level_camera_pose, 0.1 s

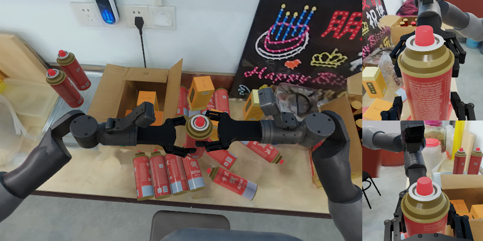R 48 449 211, -99 11 7, 7 0 100, 64. L 25 494 214, 98 21 5, 5 0 -100, 71. Camera 837, 0 88 47, 100 0 0
R512612303401511507507500600064 L506623303598521505505500400071

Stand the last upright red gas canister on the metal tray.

R512612303401511507507500600023 L510624303598521505505500400068
